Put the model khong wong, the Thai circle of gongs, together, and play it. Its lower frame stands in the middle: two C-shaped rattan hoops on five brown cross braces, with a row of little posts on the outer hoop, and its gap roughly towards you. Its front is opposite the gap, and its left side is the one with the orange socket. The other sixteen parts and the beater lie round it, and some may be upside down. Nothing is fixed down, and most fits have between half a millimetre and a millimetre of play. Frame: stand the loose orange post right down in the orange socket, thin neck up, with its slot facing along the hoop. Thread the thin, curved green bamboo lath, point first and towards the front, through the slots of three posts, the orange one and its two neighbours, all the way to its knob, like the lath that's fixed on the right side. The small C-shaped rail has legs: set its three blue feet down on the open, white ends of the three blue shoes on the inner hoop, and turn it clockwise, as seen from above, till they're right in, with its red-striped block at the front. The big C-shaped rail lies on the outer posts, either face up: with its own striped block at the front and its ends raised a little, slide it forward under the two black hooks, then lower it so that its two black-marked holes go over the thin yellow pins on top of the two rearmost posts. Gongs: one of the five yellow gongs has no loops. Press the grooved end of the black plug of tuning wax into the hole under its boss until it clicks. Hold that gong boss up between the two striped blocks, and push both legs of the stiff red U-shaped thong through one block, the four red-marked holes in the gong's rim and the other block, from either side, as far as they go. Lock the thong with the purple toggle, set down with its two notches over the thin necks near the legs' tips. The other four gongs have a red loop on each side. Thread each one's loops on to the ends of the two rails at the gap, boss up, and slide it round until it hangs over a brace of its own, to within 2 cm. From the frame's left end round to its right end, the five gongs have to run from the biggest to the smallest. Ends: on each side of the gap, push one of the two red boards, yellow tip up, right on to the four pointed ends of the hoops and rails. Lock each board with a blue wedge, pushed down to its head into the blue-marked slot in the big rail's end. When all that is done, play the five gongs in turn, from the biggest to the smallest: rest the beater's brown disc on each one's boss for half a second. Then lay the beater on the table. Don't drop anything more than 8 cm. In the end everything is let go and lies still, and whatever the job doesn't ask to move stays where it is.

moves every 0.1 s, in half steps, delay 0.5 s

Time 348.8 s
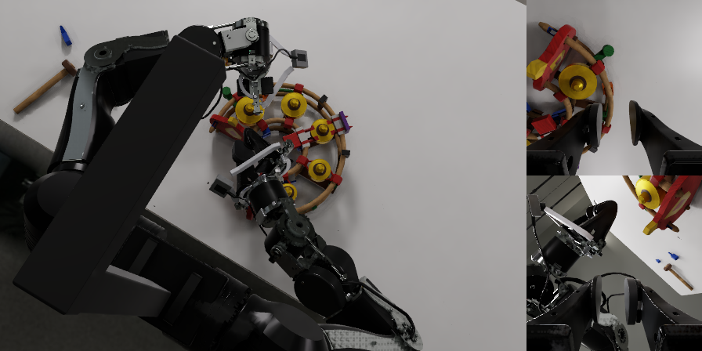C578 R493744317455518587451577459026e548733232 L492768354505597525497475597032e437717333

R531508477530480512500 L417496500528548500500
R522508487523486512500 L416500498521552508500
R512502493515490510500 L412500505517552513500
R508504498507494508500 L415502505512554516500e432438452
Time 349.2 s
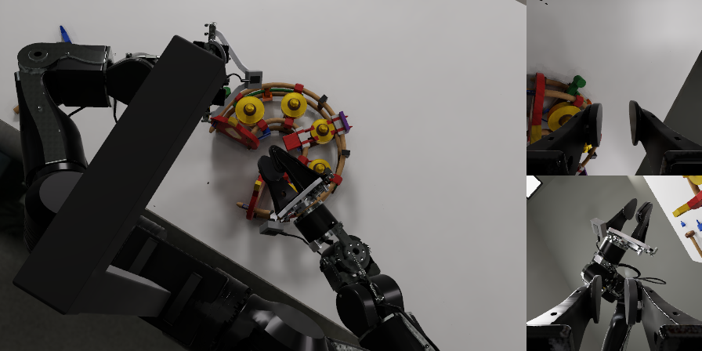C578 R503741309435481574450584478026e554726223 L477763356522581554518442579032e413713329

R502500499504498507500e486516499 L416506507504554523500e450446458
Re484514493 L418510506497552527500
R496502498497500506500 L424512505491550528500
R493508492494500506500 L428514507489550532500
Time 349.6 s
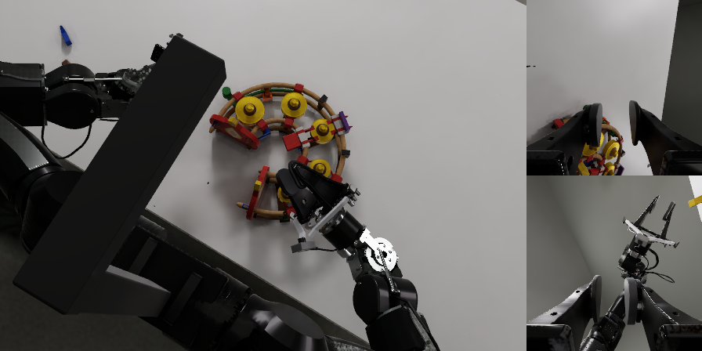C578 R508742305429464560447584488026e553728224 L462763355540573555549432555032e394705319

R494508494 L437518507484546532500
R494506494 L443522505479544535500
R496502498 L450532506477540536500
L459540505475536536500
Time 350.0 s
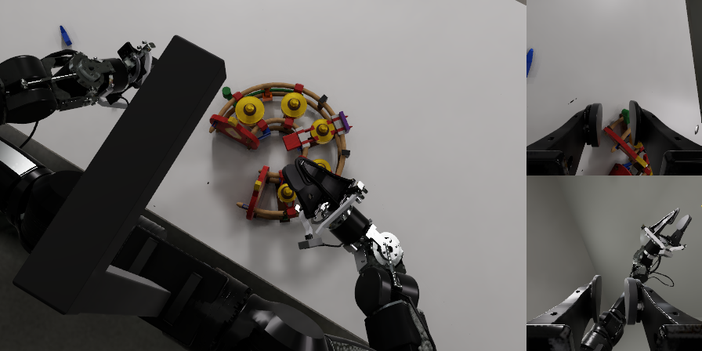C578 R510740306429461558446584492026e551730226 L444767355541583538579447531032e386696314

Re490508494 L472550500475528529500e535550528
Re489510493 L481556499479522524500e536554525
L495562491481516516500
L504560486483512507500
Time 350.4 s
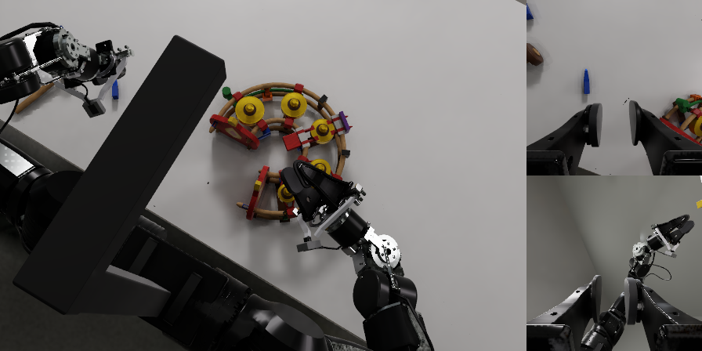C578 R510741305429461559446584490026e551730225 L427773355521596516597477509032e387695314

L510542489489510502500
L511528491491506501500
L514512492492504498500
L515504494494506497500
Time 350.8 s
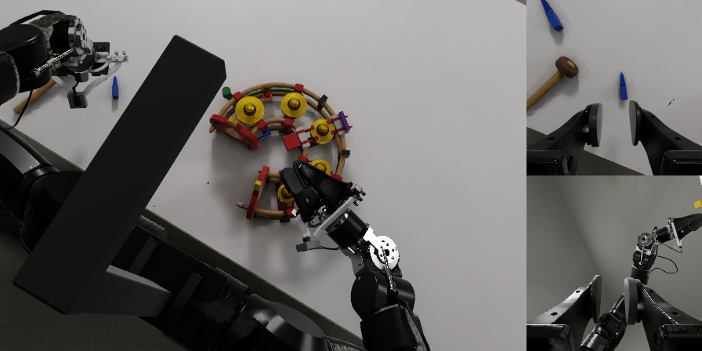C578 R509742305430461560445583490026e550731224 L418783356500600503600500498032e392702319

L515500494495506496500
L515500494495504496500
L515500494495504496500
L513500495495504496500
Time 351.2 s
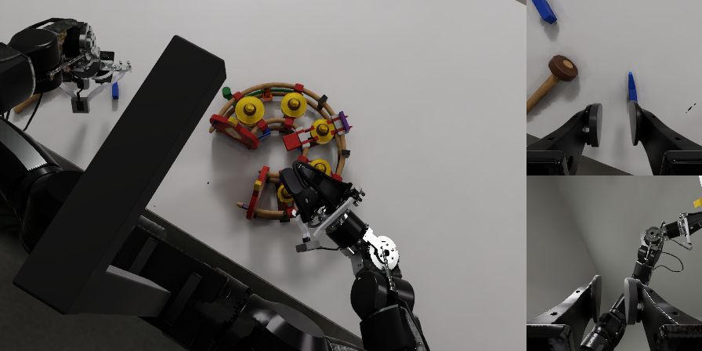C578 R509742305430461560445583489026e549731224 L417789356498600500600502496032e395707320

L511498496496504498500
L506498499
L505498501
hold
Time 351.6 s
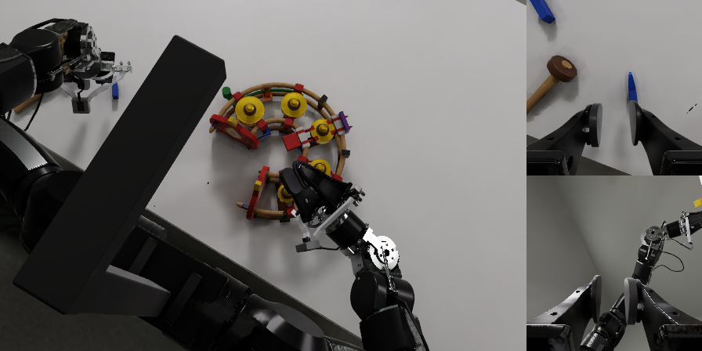C578 R509742305430461560445583489026e549731224 L418789356498600499600502496032e395707321

hold
hold
hold
L507506496
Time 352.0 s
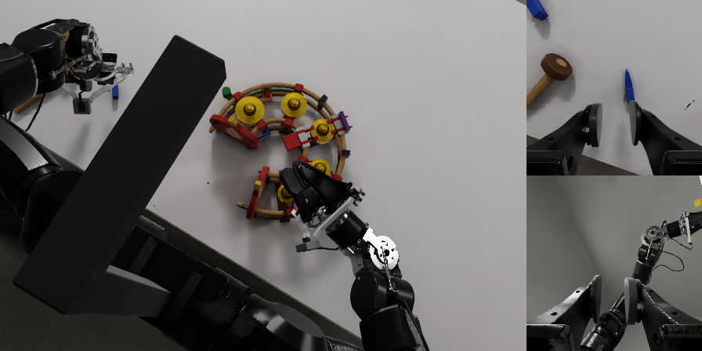C578 R509742305430461560445583489026e549731224 L419790355499600498600501494032e396707321

L515510489
L521526485
L524540481
L517542485
L506538490
L497528495
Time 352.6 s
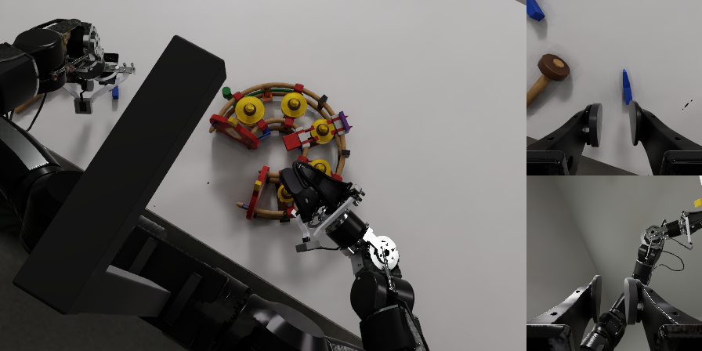C578 R509742305430461560445583489026e549731224 L420790355499600498600501494032e397708321

L497522495
L497512495
L500506496
L498504497500500500468
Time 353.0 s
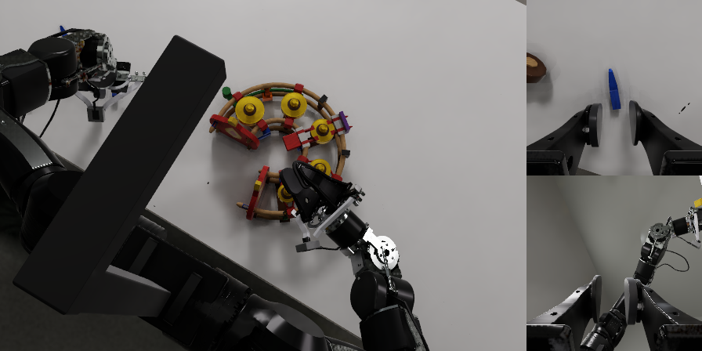C578 R509742305430461560445583489026e549731224 L424797353499600498600501493032e399712321

L498504497500500500468
L498502497498500501483
L498502497498500501491
L498502497500500500491
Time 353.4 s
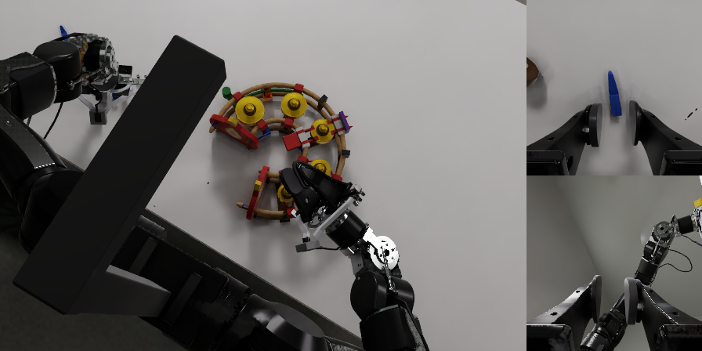C578 R509742305430461560445583489026e549731224 L424799353499600498600501493032e400714321

L498502497500500500491
L498502497
L496502498
L498502497
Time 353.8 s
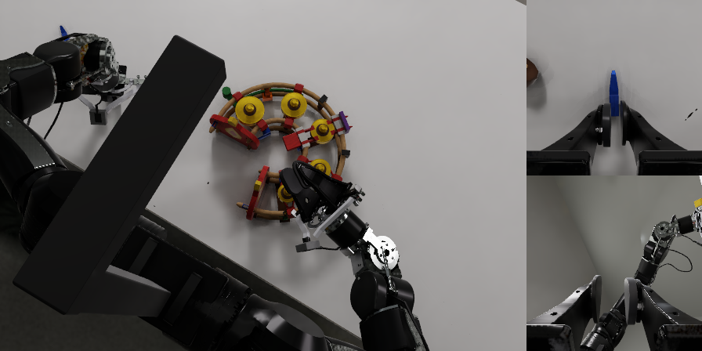C578 R509742305430461560445583489026e549731224 L424799353499600498600501493010e400714321

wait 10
R494498501 L498488501
R489494504 L499472503
R487496505500498500500 L502446503501500497491
R490498506 L503424512505498497491
R496500505 L507398512502494492491
L515380510498494485491
L525374504497490474491
L533376497494488466491
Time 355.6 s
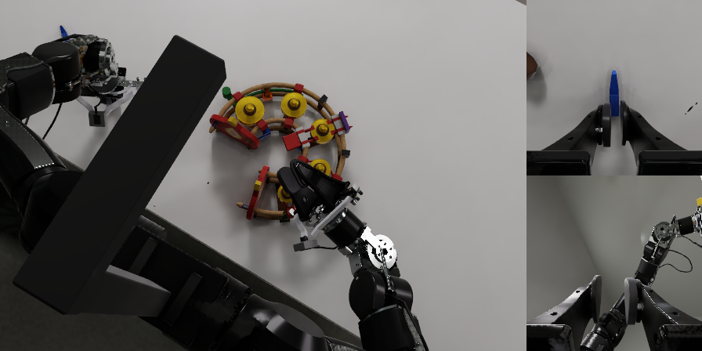C578 R508741306430461559445583490026e549731224 L424796351499600496600501492010e398711321

L540390486488486460491
L545402483485482455491
L551418477482482453491
L553426476481482451491
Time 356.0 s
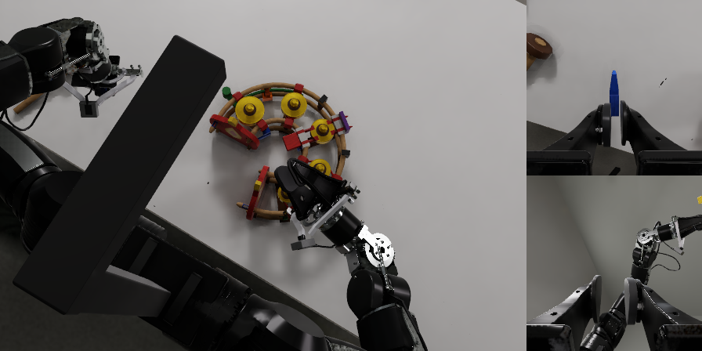C578 R507741306430460559445583489026e549732224 L427776349509599491599490497010e392701319

L555438470480482449491
L554446469479482448491
L552454465475480450491
L552460463475480450491
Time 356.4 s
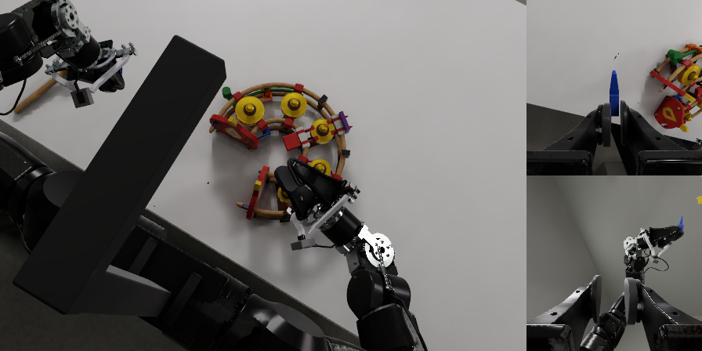C578 R507741306430460559445583489026e549732224 L438758343541589480591460511010e386694314

L555466459474482448491
Re493506495 L558470457471484447491
Re493506495 L561474458471484447491
R503496501 L564476455472484444491
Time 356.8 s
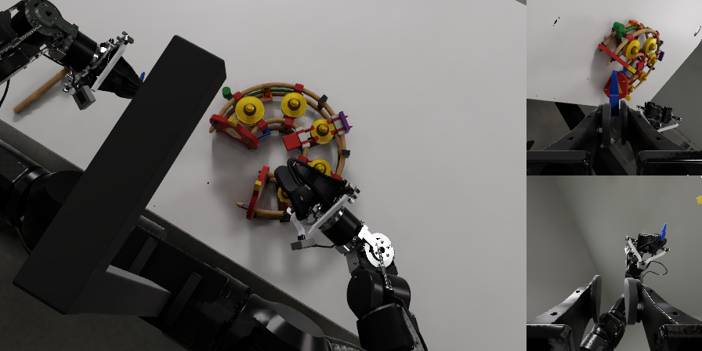C578 R507741306430461559445583489026e549732225 L451746336575561475566432531010e384691312

L563478454471484443491
L564482451469484444491
L566484450469484444491
L568484449468486442491e536618479
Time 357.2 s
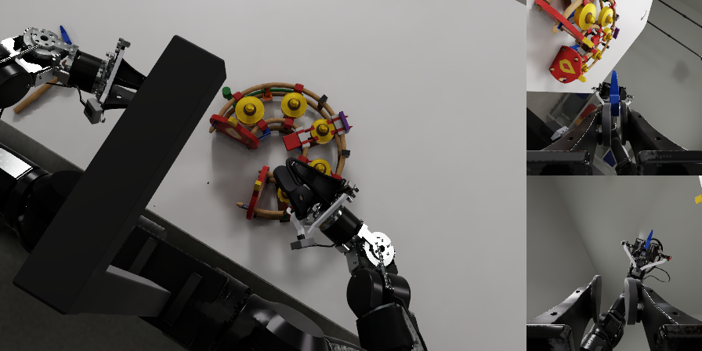C578 R507741307429461559445583489026e549732225 L463739328595523479531420552010e384694311

L568482453470486441491e547632461
L566482459471482438491
L558488461472484444491
L554490466476486451491
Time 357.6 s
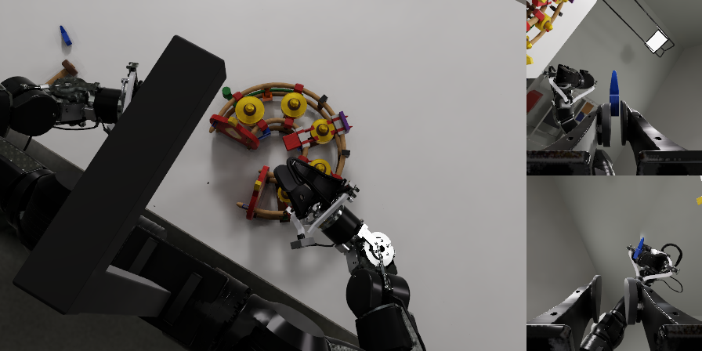C578 R507741306429461559445583489026e548732224 L475734320598481492491427567010e389707311

L543490475481488460491e563586426
L536490482485490467491e557572423
L523494491490490478491
L515494494494494485491
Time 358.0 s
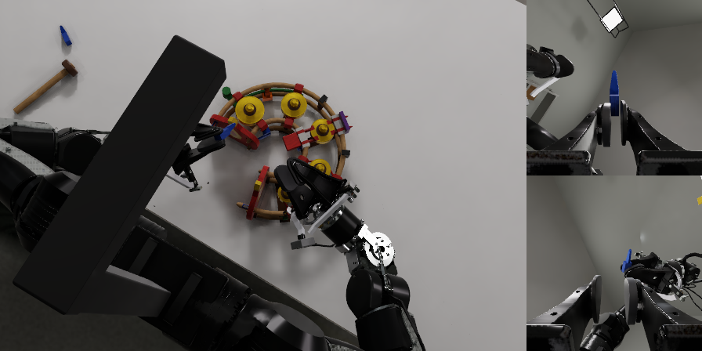C578 R507741306429461559445583489026e548732224 L487731311583445509459451577010e398729304

L507494500499498491491
L503496505e507508484
L501494506e504504486
L500496504
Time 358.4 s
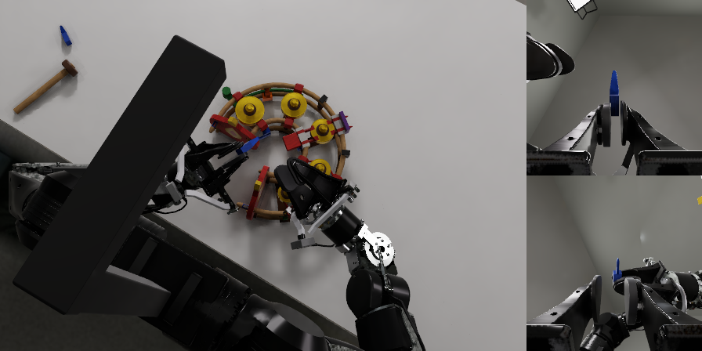C578 R507741306429461559445583489026e548732224 L494730307568430522445471578010e408742294

L500496504
L500496504
L500496504
L502498503
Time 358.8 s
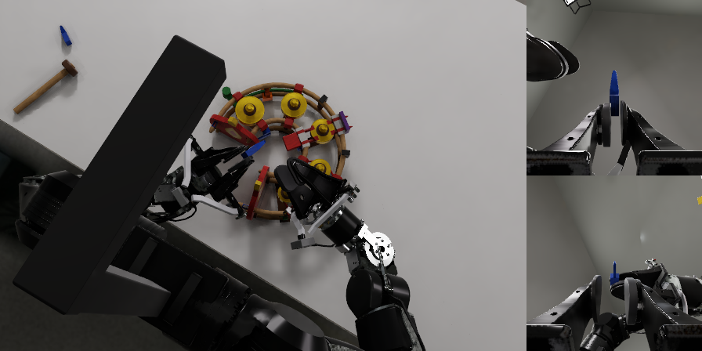C578 R507741306429461559445583489026e548732224 L495730307566428523444473578010e411745290

L501498502
hold
hold
hold
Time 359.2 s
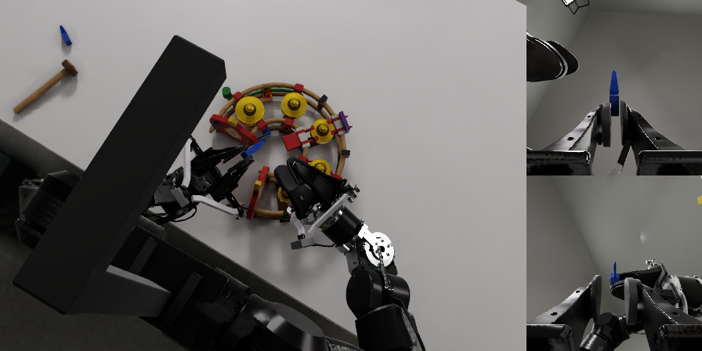C578 R507741306429461559445583489026e548732224 L495730307566428523444473578010e411745289

R492496507
R485492514
R471484526
R461478532500500500500
R461474532
R466474529
R475482521
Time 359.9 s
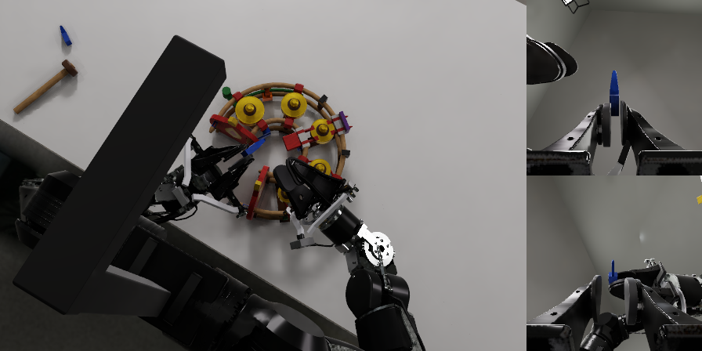C578 R506740307429461559445583489026e548733225 L495730307565428522443473578010e411745289

R483486515
R492494510
R496496505
R498498504502500499474
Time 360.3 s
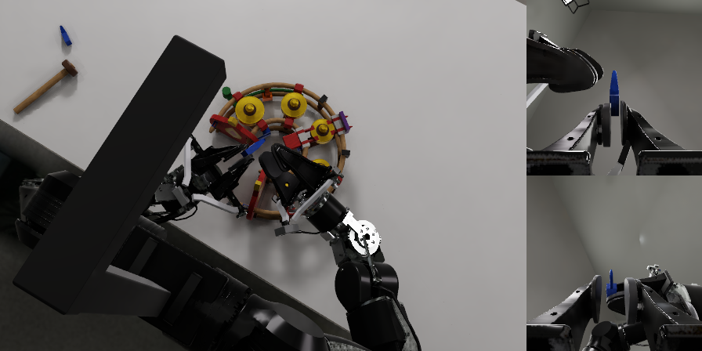C578 R499737312430462560445583488026e546734228 L495730307565428522443473578010e411745289

R499498503502500499474
R499498503500500500488
hold
hold
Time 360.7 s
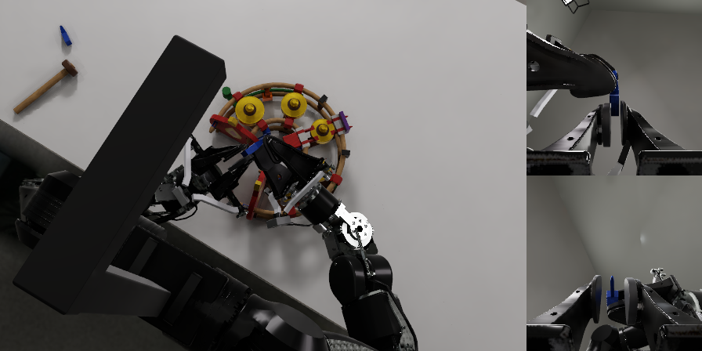C578 R497736314430461559445583489026e546735229 L495730307565428522443473578010e411745289

hold
hold
hold
hold
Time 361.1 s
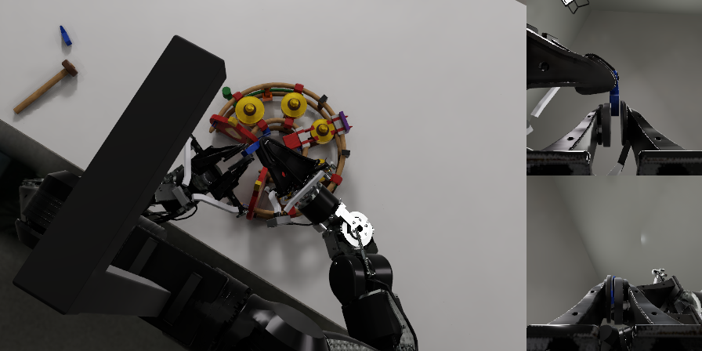C578 R498735314430461559445583489003e546735230 L495730307565428523443473578010e411745289

hold
L499500498500500500523
L500500500500500500523
L500500500500500500517
R504496502
R504498502
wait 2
L493508500
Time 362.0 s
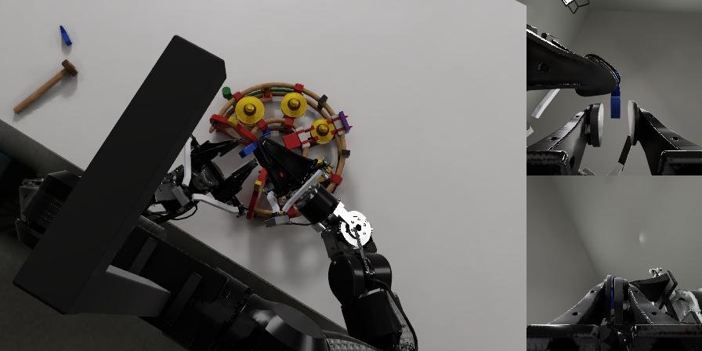C578 R497736314429462559445583488003e546735230 L495730307565428522443473578032e411745289

L485516497
L468534493
L453548488e481498456
L463498489501500506500e464486466
L480442493502500508500
L488392495508508507500
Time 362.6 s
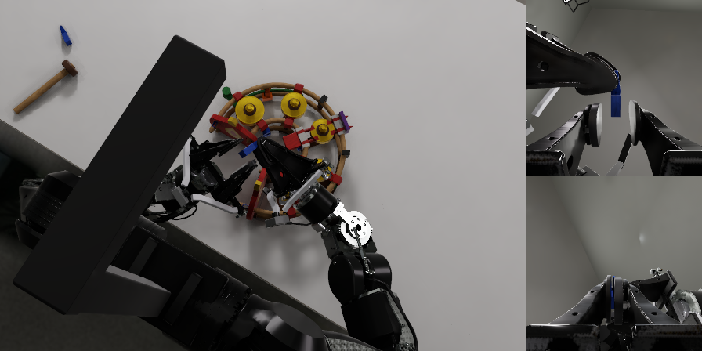C578 R497736314429462559445583488003e546735230 L494730307565427521443473578032e410745288

L491376505515512510500
L491374508523520516500e447440561
L494378513531524521500e455428573
L493396516538528526500
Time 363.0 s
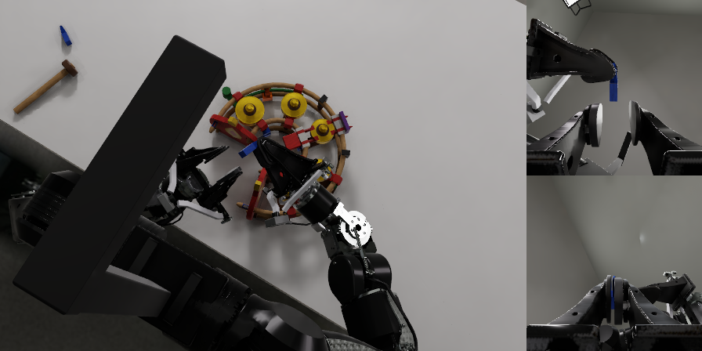C578 R497736314429462559445583488003e546735230 L488730304567428521445472579032e405742286

L495408515545534529500
L498432520551538535500
L498448524554540538500
L497474530557542538500
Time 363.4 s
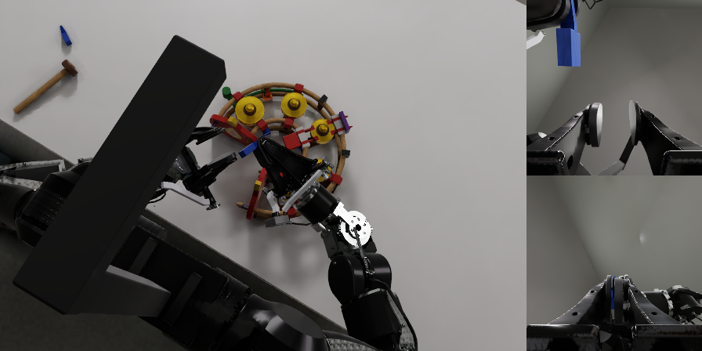C578 R497736314429462559445583488003e546735230 L488707306576435505459457581032e396731296

L498490532558542536500
L503518533554538533500
L505536529548538530500
L505564525538534526500e554470552
